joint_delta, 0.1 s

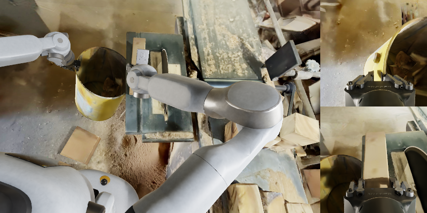R joints -150 -63 84 99 128 -1 39, 595 -30 84, 62 24 -75, 29 -95 -6, 54. L joints 9 -43 56 -76 -134 24 -56, 564 290 -89, 25 9 -96, 35 -94 0, 16. Camera 76 -183 884, 42 0 -91, 29 -95 13

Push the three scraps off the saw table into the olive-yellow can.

R492505492493491502491472 L531517513476519474522484
